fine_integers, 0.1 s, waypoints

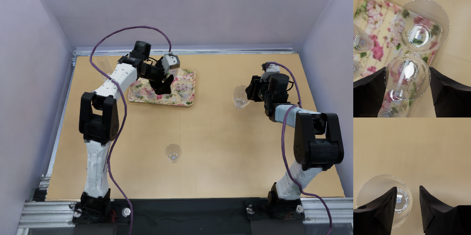R 470 -282 92, 88 17 -45, 12 -98 -15, 35. L 490 71 106, 23 -72 -66, -96 -30 -1, 62. Camera -160 36 972, 49 0 -87, -2 -100 -1
47041,-28200,9167,-25261,-389,-15301,3472,49036,7106,10630,19989,-14810,9183,6178

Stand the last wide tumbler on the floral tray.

46905,-28194,8255,-25381,-409,-15029,3451,49474,7141,7774,19846,-14819,9211,5472
